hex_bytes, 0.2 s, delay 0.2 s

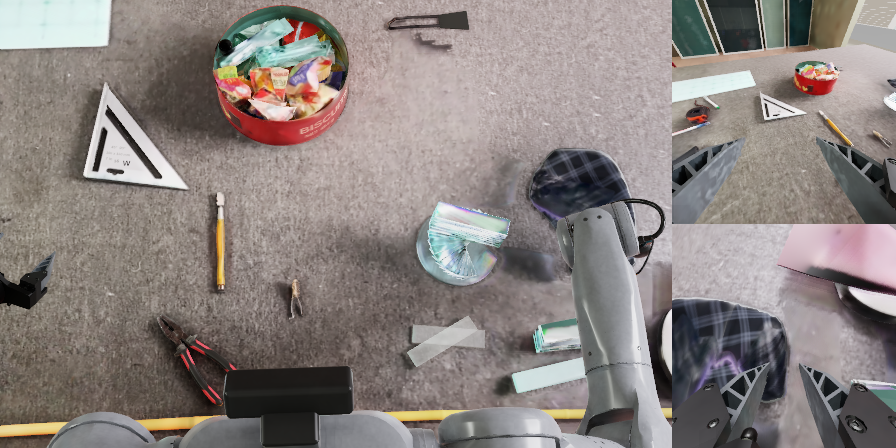R 442 1346 434, 32 94 8, 18 2 -98, 33. L -445 1158 406, 29 58 76, 94 0 -35, 83. Camera 1376, 0 93 36, 100 0 0

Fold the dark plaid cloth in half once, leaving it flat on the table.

7EF7FF82C8008008009D7800800800800800800000
